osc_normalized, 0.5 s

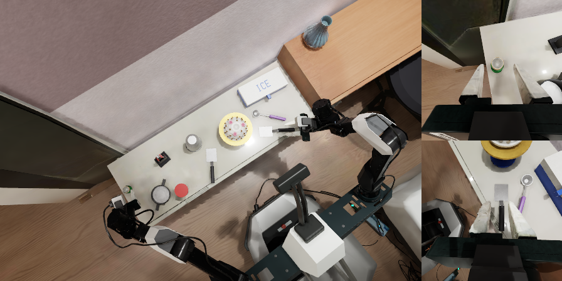R 350 -210 114, 42 64 -64, 84 -55 0, 35. L 533 516 86, 75 -18 -64, -24 -97 0, 55. Camera 350 197 1418, 12 -8 -99, -59 -81 0

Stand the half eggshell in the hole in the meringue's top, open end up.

[0.000, 0.000, 0.000, 0.000, 0.000, 0.000, 0.30, 0.070, -0.015, -0.117, 0.002, 0.011, -0.008, 0.08]
